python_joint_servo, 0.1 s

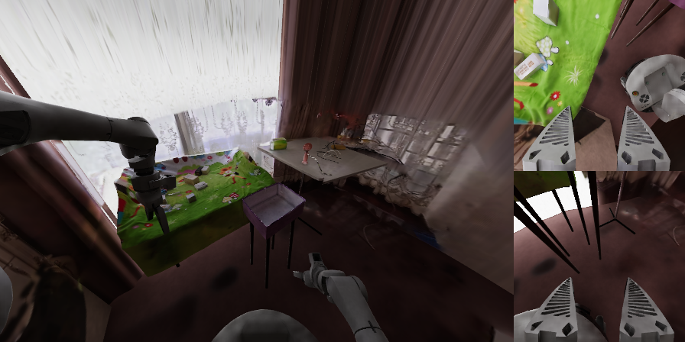R joints -68 1 0 -101 -1 -53 1, 431 -226 -257, 50 1 -87, 0 -100 -1, 119. L joints -73 53 142 -86 -66 72 -43, 453 450 105, -13 9 -99, -54 -84 0, 119. Base. Camera 41 25 598, 87 1 -50, 0 -100 -1
right.servo_j([-1.182, 0.011, 0.005, -1.765, -0.009, -0.932, 0.009])
right.gripper.move(0.119)
left.servo_j([-1.273, 0.929, 2.485, -1.500, -1.152, 1.256, -0.743])
left.gripper.move(0.119)
base.move(0.000, 0.000, 0.000)

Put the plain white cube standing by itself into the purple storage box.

base.move(0.008, 0.006, -0.012)
